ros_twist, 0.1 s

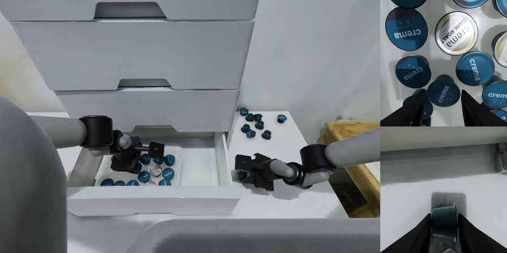R 381 -120 22, 29 49 -82, 96 -14 25, 29. L 396 235 68, 13 -7 -99, -99 0 -13, 41. Base. Camera 64 61 589, 70 0 -72, 0 -100 0

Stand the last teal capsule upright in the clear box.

right_twist: {linear: {x: -0.002, y: -0.002, z: -0.004}, angular: {x: 0.00, y: 0.00, z: 0.00}}
right_gripper: {position: 0.024}
left_twist: {linear: {x: 0.006, y: 0.002, z: -0.004}, angular: {x: 0.00, y: 0.00, z: 0.00}}
left_gripper: {position: 0.049}
cmd_vel: {linear: {x: 0.000, y: 0.000}, angular: {z: 0.00}}
